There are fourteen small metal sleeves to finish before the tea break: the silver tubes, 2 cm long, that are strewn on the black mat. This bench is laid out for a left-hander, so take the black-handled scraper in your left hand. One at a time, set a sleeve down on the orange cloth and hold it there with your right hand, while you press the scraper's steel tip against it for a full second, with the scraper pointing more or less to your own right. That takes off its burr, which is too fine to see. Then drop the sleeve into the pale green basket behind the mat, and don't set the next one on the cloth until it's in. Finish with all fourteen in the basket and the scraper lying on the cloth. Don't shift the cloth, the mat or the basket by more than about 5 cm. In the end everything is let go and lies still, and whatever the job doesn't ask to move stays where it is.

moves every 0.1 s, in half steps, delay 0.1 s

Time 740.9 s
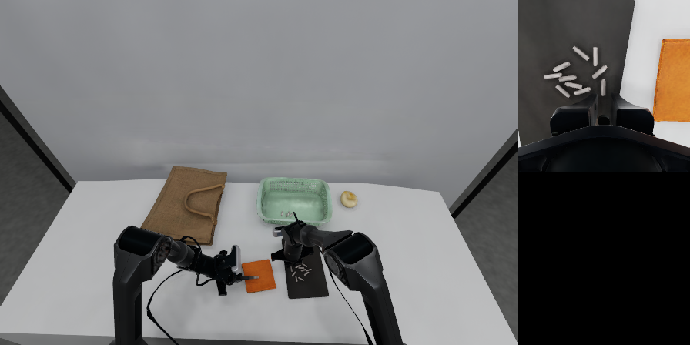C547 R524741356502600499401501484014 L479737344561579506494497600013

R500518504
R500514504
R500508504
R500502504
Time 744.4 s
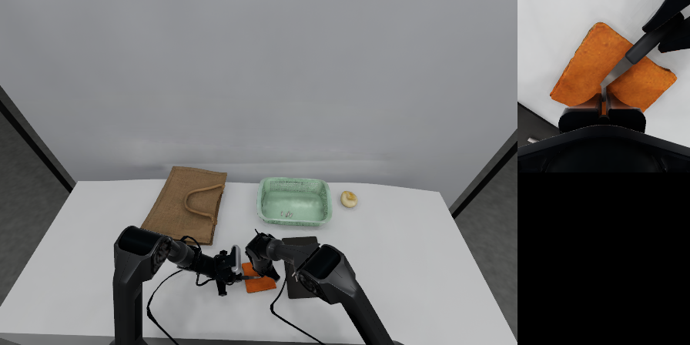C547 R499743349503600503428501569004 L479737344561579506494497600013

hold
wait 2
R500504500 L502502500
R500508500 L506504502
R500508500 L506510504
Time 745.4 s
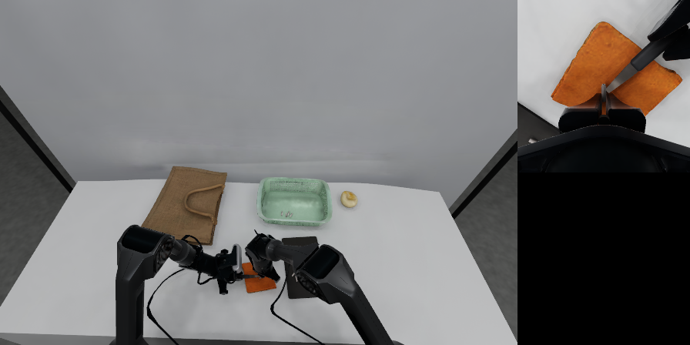C547 R499744349505600502428502569004 L480739345561579506494497600013

R496500504 L506508494
L506504496
L506504496
L506504496
L506504496
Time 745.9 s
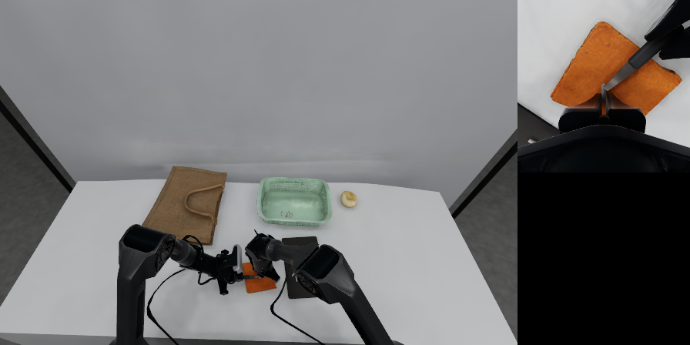C547 R499744349505600502428502569004 L480740345561579505495498600013

L504502498
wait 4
L500502500
hold
hold
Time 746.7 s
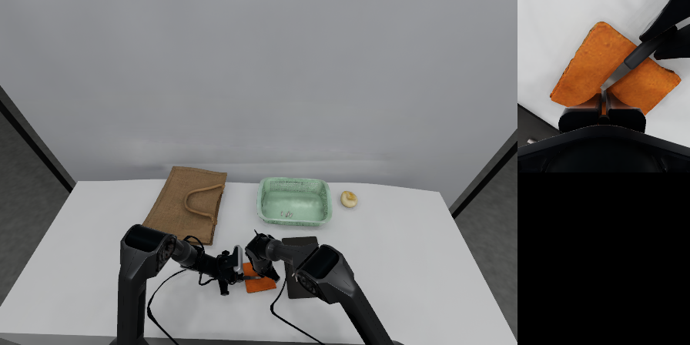C547 R499744349505600502428502569004 L481740345561579505495498600013

L500504500
L500508500498500500490
L500510500
L500510500496500502490
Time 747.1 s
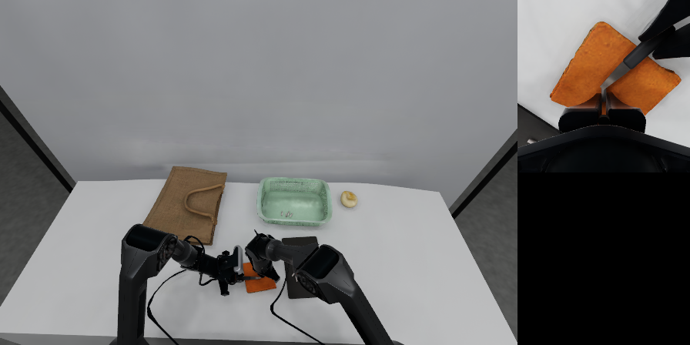C547 R499745349505600502428502569004 L481741345561579505495498600013

L498508500
L498508500
L496508498
L496506498
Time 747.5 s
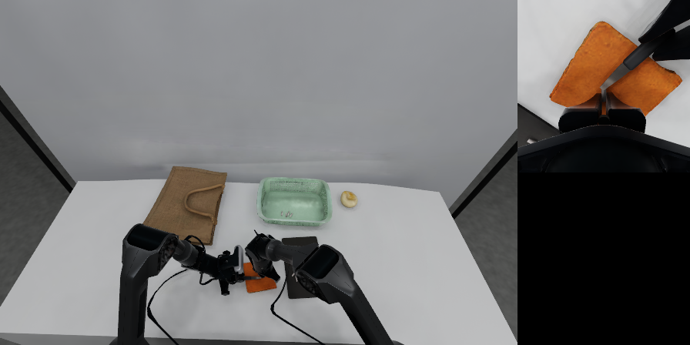C547 R499745349505600502428502569004 L481741345562579504495499600013

L496506498
L496506498
L496506498
L496506498
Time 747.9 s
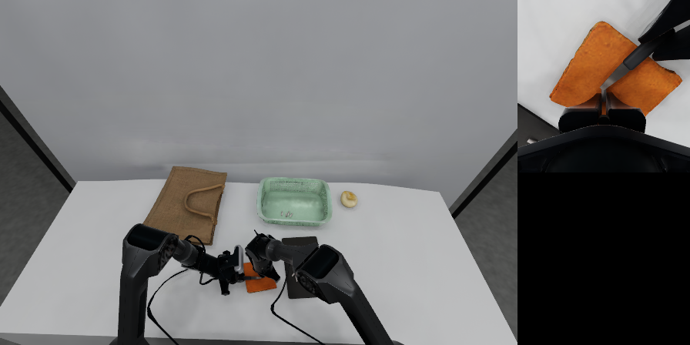C547 R499745349505600502428502569004 L481741345562579504495499600013

L496506498
L496506498
L496506500
L496506498
L496504498
L496504498
L498504498
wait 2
R500492500 L496486498504500500490
R500486500 L494468496506500498490
R508474506 L490468492504498498490
R517464515 L486472493
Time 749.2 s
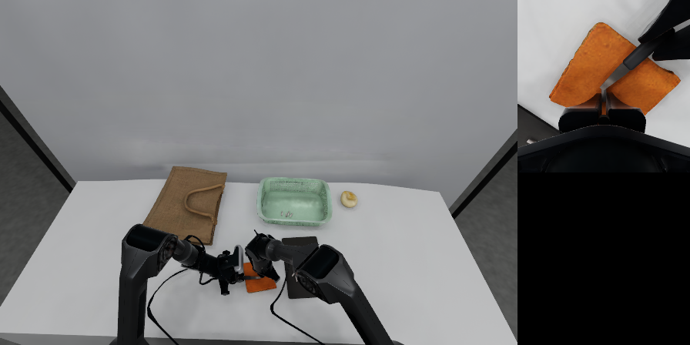C547 R499744349504600502428501569004 L481741345561579505495498600013

R532450551504498502498 L490480492
R546436586508494502498 L494486494
R554420630516488505498 L492492490
R555412656524480507498 L494494492
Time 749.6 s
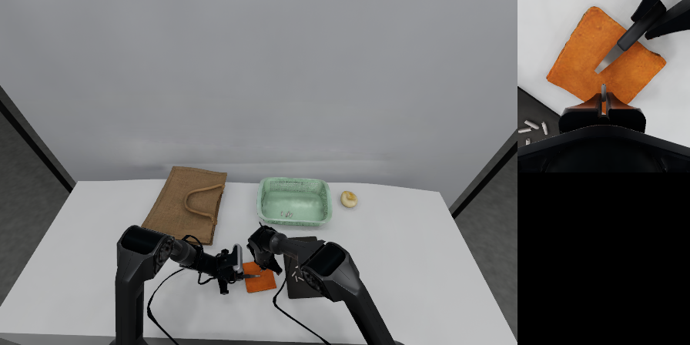C547 R501737357501600505427498568004 L480739345560579506494497600012

R555424658526474505498 L500488500
R553434654528470503498 L500486502
R557456656528468501498 L502486500
R559476655528470499498 L504486500
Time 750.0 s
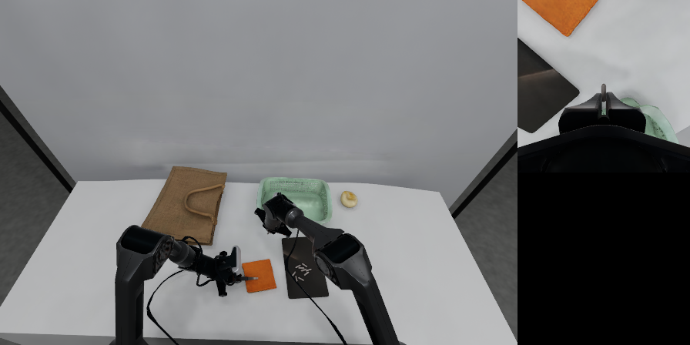C547 R507722385492597523419480556004 L479739344560580505494498600012

R556512640522474497498 L506488500
R554540624518478497498 L504492502
R540570588510484498498 L502496502
R531590559506488498498
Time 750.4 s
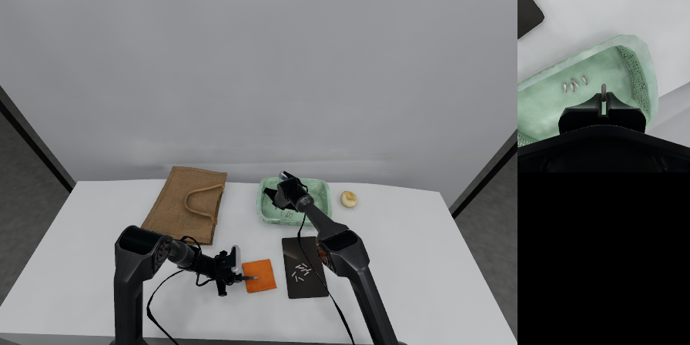C547 R515722410487592537413472541004 L479738344561579505494498600012

R519582527500492498498
R513566515
R508536510
R508514510
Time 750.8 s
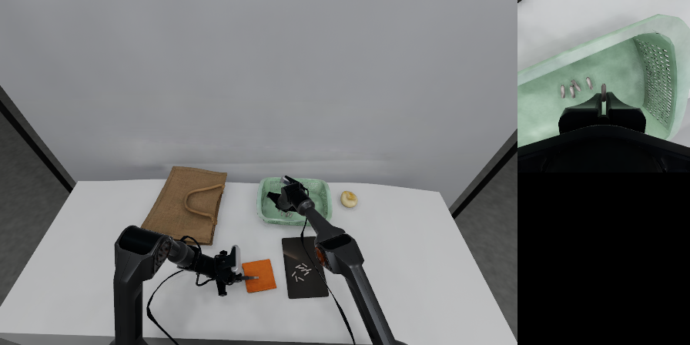C547 R517734414486592536411472537004 L479738344562579505494498600012

R508506508
R508506508
R510508506
R510510504
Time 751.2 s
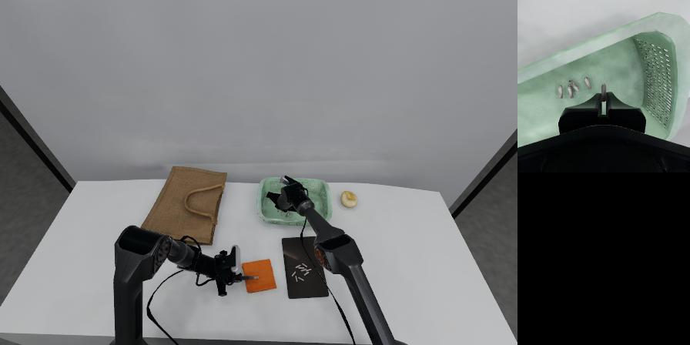C547 R517734415486592537411472537004 L479738344562579505494498600012

R510508504
R506506502
R502504500
hold
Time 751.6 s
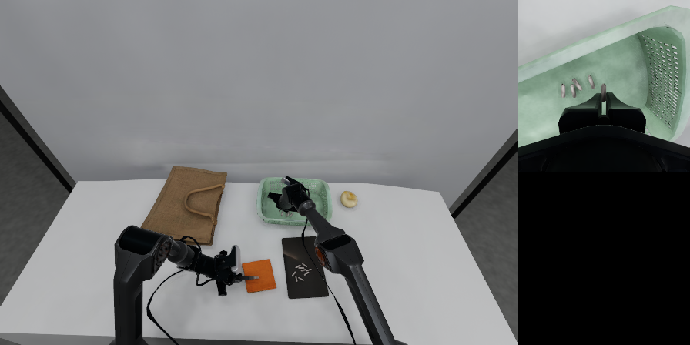C547 R518736415486592536411472537004 L479738344562579505494498600012

hold
hold
R500500500500500500514
R500498500500500500514
R500498500502500500509
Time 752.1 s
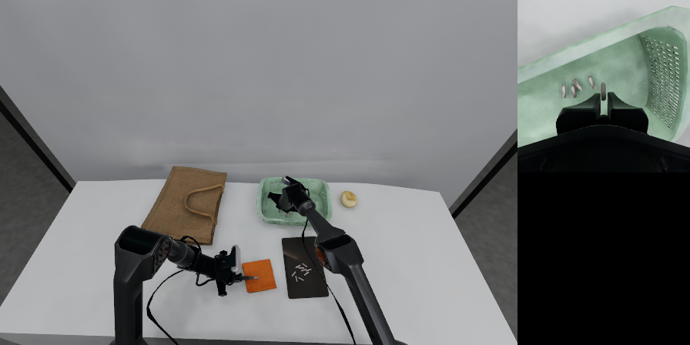C547 R518736415486592536411472537011 L479738344562579505494498600012

hold
hold
R500496500
R500476496
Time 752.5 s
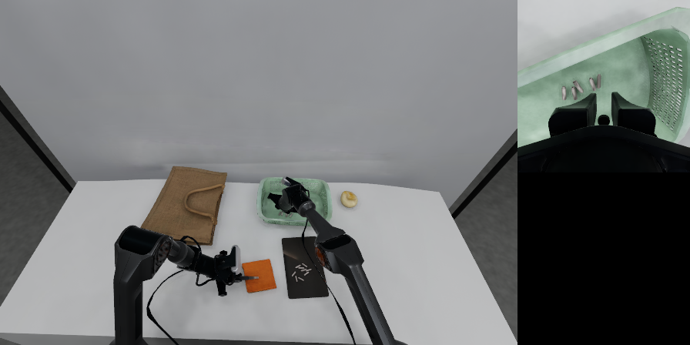C547 R518737415486592537411472537016 L479738344562579505494498600012

R502458494500502500500
R511434473494510502500
R520418451488518503500
R542438406476532505500
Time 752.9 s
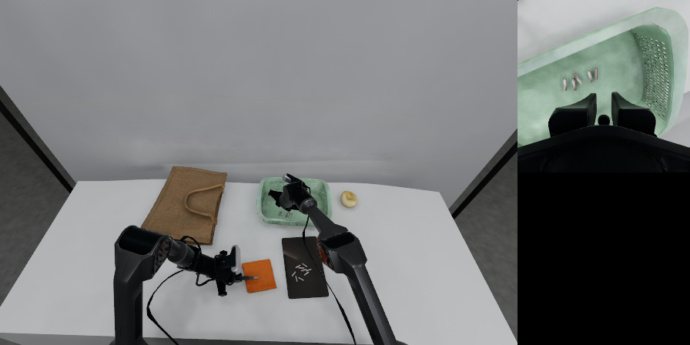C547 R519729413486592537412472538016 L479738344562579505494498600012

R556462375470544507500
R569498353464556506500
R575520346464564506500
R575534346464568504500
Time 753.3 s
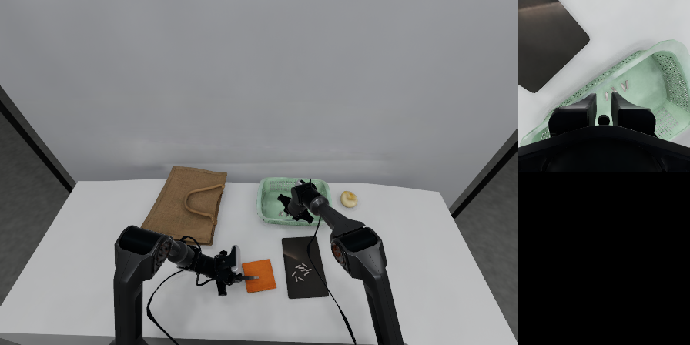C547 R527722393491597523425478562016 L479738344562579505494498600013

R575542346466570502500
R571556355470566497500
R568566361472560495500
R551572396480546495500
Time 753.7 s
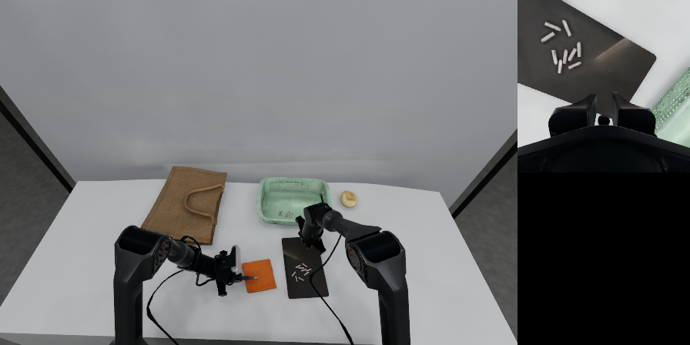C547 R539729367497600506453493588016 L479738344562579505494498600013

R539574426486534495500
R522562463494520496500
R515556479496510496500
R511546487496504496500
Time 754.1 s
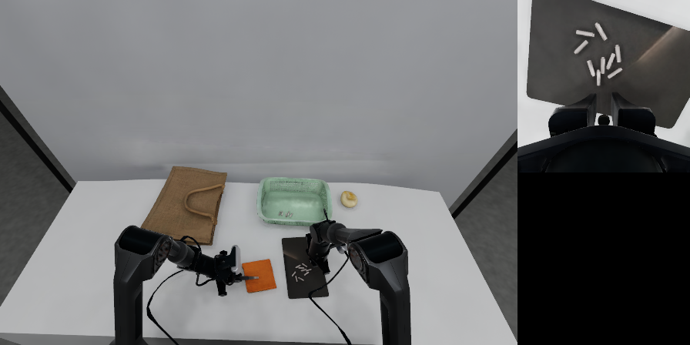C547 R544738356499600500470499595016 L479738344562579505494498600013

R510538490496502496500
R509532488494502498500
R509528488494502498500
R505522486494502498500
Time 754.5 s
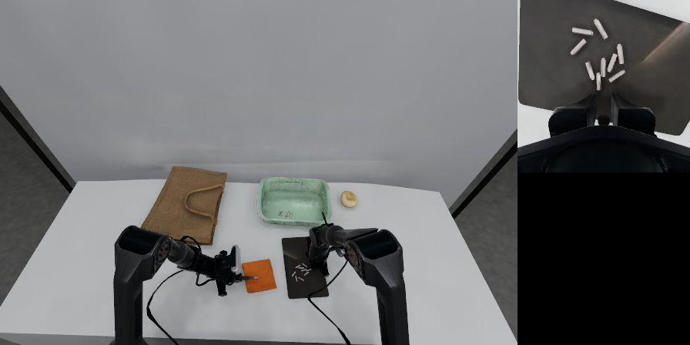C547 R545742356499600500470499596016 L479738344562579505494498600013

R499516486
R493514484
R487514483
R487512483
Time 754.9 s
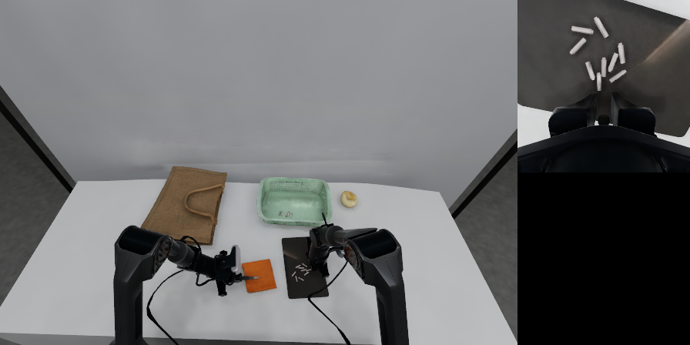C547 R545743356499600500471500596016 L479738344562579505495498600013

R489512482
R493512484
R497512486
R499512486
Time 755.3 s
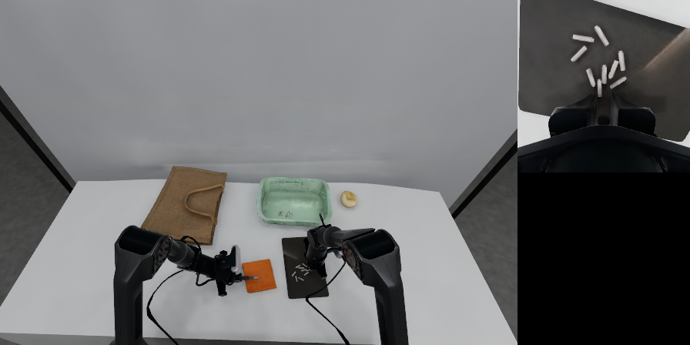C547 R543743355499600500471500596016 L479738344562579505495498600013

R499512486
R499512488
R499510488
R502506492
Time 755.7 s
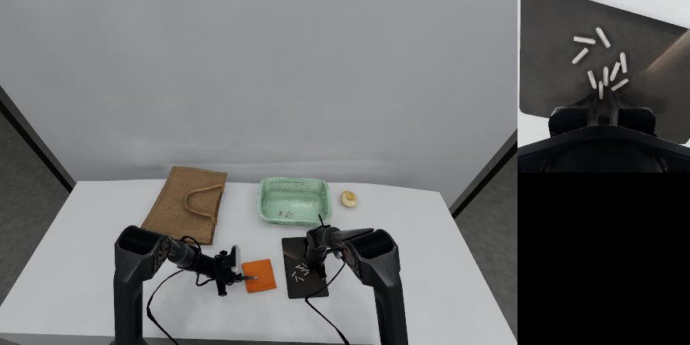C547 R543744354499600499471501596016 L479738344562579505495498600013

R502504494
R502502496
hold
hold
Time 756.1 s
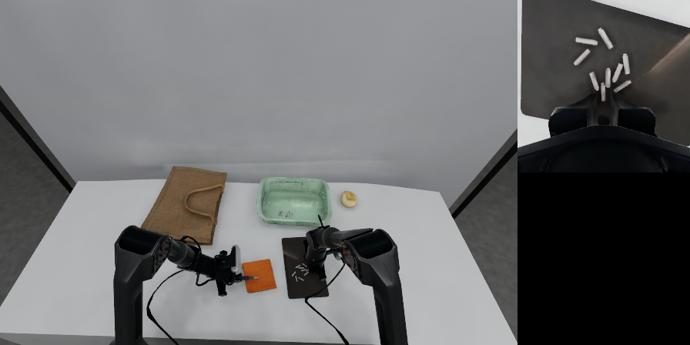C547 R543745354500600499471501596016 L479738344562579505495498600013

hold
R500502500500498500484
R500502500500498500484
hold
hold
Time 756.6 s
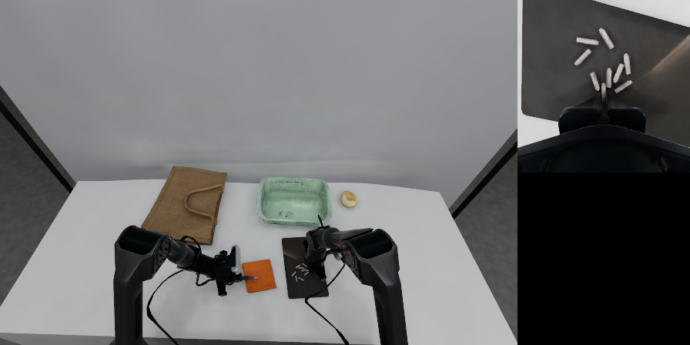C547 R543745354500600498471502596004 L479738344562579505495498600013

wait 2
R496486500
R494470498
R458460498502486498498
R424454496504474498498
R376460496506452496498
R348468499508438494498
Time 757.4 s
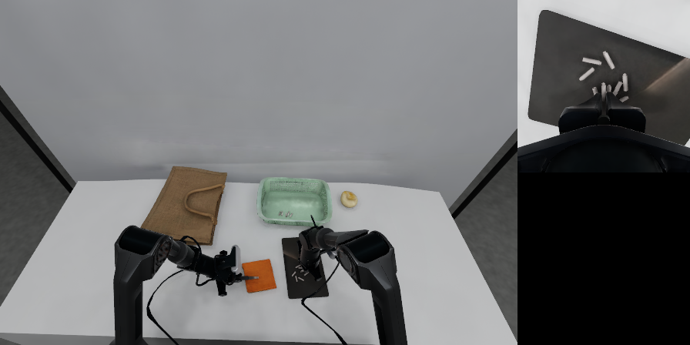C547 R535741352501600498462502592004 L479738344562579505495498600013

R340480495506436494498
R347496491504440492498
R387510487502460494498
R421518490502476496498
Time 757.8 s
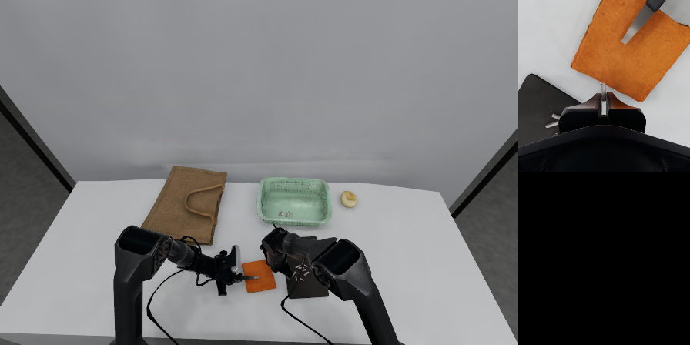C547 R508739350502600502433500575004 L479738344562579505495498600013

R456518494500490496498
R474514499
R488504503
R494496506
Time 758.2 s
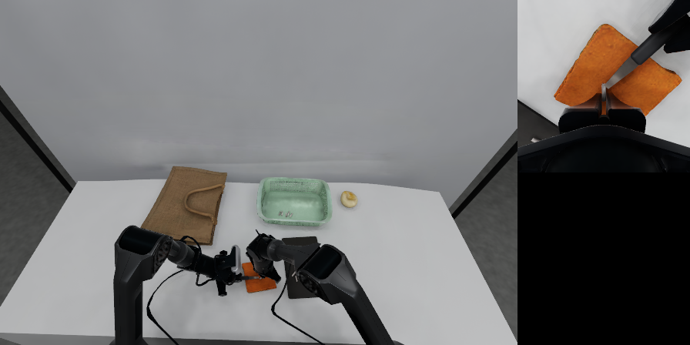C547 R500744348504600502428502569004 L479738344562579505495497600013

R498492506
R498492506
R498492506
R498492506
R500494506
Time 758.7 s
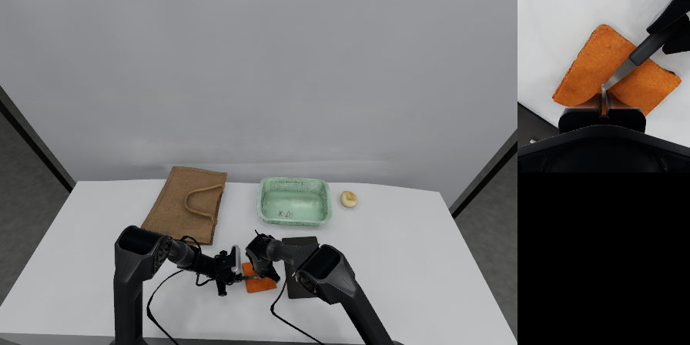C547 R499744349504600502428502569004 L479738344562579505495497600013

R500496504
R500496502
hold
hold
